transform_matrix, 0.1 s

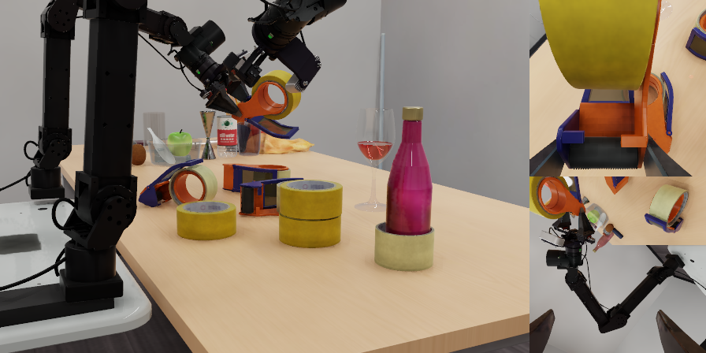R 308 -76 298, -3 92 -40, -70 -30 -65, 87. L 441 264 190, 60 -41 -69, -74 -62 -27, 60. Camera -103 -1048 288, 41 89 -18, 91 -42 0
right matrix: 0.712 -0.702 -0.029 0.308 -0.259 -0.301 0.918 -0.076 -0.653 -0.646 -0.396 0.298; gripper: 0.087
left matrix: 0.313 -0.740 0.596 0.441 -0.672 -0.616 -0.412 0.264 0.672 -0.271 -0.689 0.190; gripper: 0.060

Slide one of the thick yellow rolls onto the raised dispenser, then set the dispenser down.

right matrix: 0.711 -0.702 -0.047 0.305 -0.232 -0.298 0.926 -0.075 -0.664 -0.647 -0.375 0.302; gripper: 0.088
left matrix: 0.347 -0.762 0.546 0.458 -0.624 -0.622 -0.472 0.279 0.700 -0.177 -0.692 0.172; gripper: 0.019
